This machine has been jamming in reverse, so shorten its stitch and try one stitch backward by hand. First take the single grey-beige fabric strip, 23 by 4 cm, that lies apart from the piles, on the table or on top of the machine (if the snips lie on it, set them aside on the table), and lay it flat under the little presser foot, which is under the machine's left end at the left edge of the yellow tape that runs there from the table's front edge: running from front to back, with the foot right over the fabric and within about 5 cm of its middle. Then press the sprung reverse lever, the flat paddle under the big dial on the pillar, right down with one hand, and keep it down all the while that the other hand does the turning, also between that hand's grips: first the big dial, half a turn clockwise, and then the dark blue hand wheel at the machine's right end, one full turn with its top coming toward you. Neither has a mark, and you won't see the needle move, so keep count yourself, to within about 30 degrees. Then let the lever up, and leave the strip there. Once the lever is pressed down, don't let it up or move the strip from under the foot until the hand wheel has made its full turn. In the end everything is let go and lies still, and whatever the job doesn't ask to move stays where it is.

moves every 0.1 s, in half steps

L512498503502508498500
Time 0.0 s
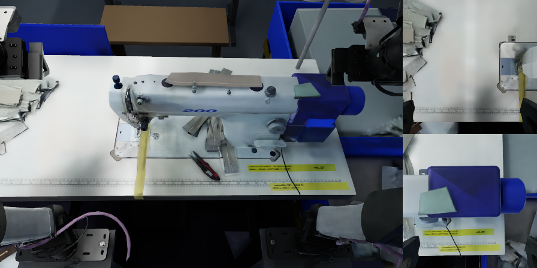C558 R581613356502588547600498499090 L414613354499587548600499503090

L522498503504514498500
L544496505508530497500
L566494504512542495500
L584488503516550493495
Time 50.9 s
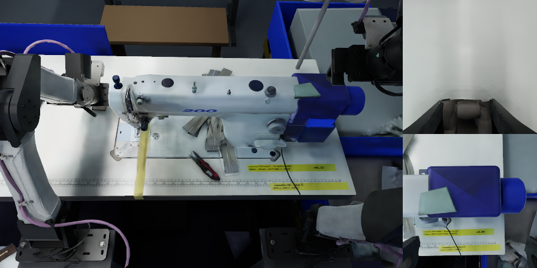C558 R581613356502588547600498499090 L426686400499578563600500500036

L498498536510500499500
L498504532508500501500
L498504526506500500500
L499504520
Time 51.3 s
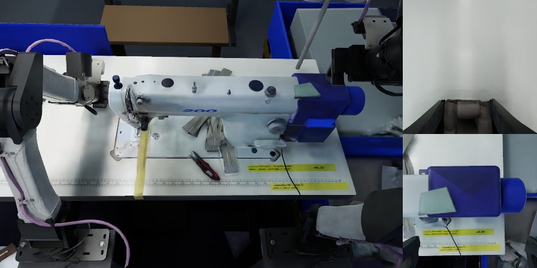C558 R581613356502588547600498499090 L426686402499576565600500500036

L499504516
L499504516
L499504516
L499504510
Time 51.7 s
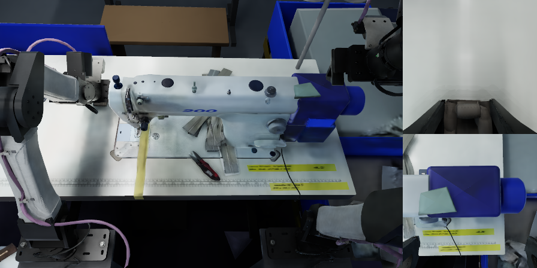C558 R581613356502588547600498499090 L426686404499575566600500500036

L498504504
L498504500
L498504500
L498504498
L498504498
L498504496
L498504496
L498504496
L498504496
L498504496
L499498492496500500500
L499494488494500500500
L499470484492500499500
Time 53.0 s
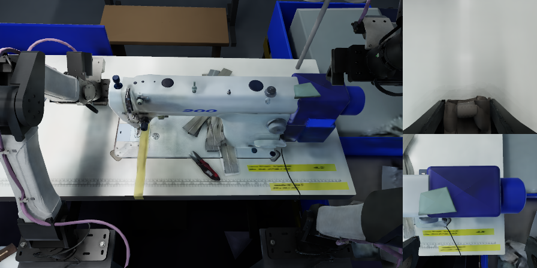C558 R581613356502588547600498499090 L426686405499575566600500500036

L499448482492500499500
L499420484
L501398488
L502370498508500501500
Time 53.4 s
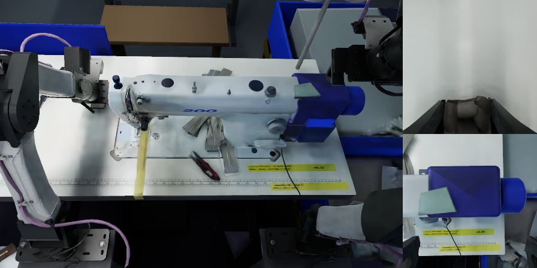C558 R581613356502588547600498499090 L425683399499582558600500501036

L504352506514502499500
L502350496516502499500
L503354486516502499500
L504362470514500499500
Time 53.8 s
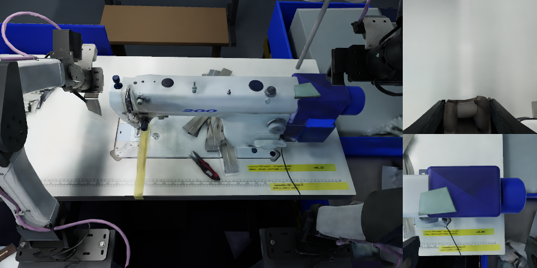C558 R581613356502588547600498499090 L425668397499581559600500501036

L504364462512502499500
L505364458514502499500
L505366452516502499500
L506376444516502499500
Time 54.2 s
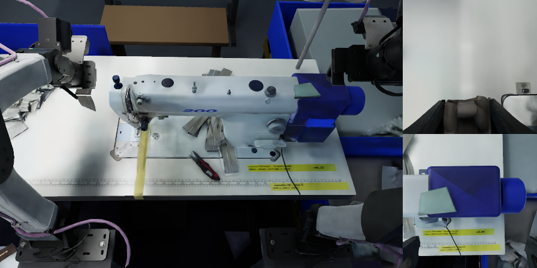C558 R581613356502588547600498499090 L425654389499580559600500501036

L506386436516502499500
L505410424514502499500
L506434412512502499500
L506458408508502501500
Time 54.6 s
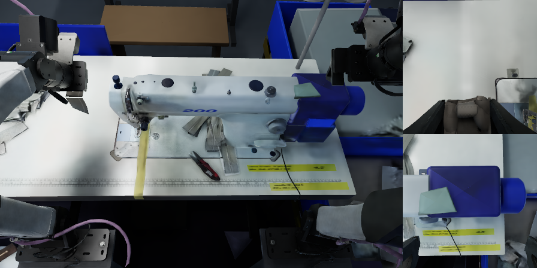C558 R581613356502588547600498499090 L425644377499579562600500501036

L505468418508502501500
L504470436510502499500
L505472448512502499500
L505472458512500499500
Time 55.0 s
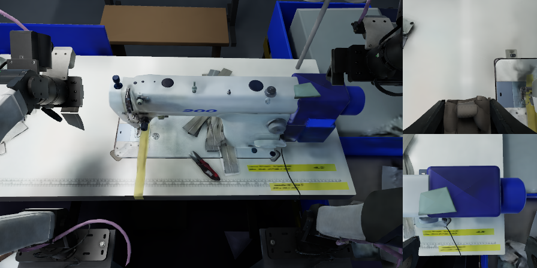C558 R581613356502588547600498499090 L425644366499580561600500501036

L504470466512502499500
L504470474514500499500
L505470478514502499500
L505472480514502499500
